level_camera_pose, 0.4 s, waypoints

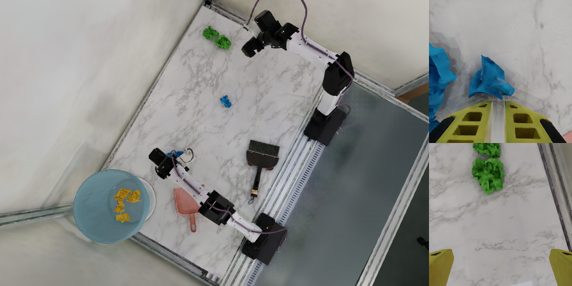R 162 1195 615, -36 87 34, 69 0 73, 88. L -158 1327 69, 9 99 6, 70 -2 -71, 7. Camera 1344, 0 99 14, 100 0 0
R541799404464587534569500573088 L461832267509599506570498429007

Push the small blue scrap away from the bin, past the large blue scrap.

R541799404464587534569500573089 L472832280512598513578499438006
